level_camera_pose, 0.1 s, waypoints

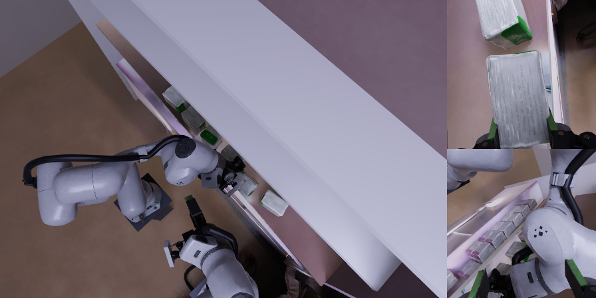R -96 897 73, -39 65 66, -20 -75 63, 87. L 61 1139 211, 52 85 -11, -66 32 -68, 51. Camera 1237, 0 96 28, 100 0 0
R476724268461565566480425563087 L515785303552585489434532432051

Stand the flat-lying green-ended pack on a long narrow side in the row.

R476724268462565566480425563087 L522792306553585498433540437011
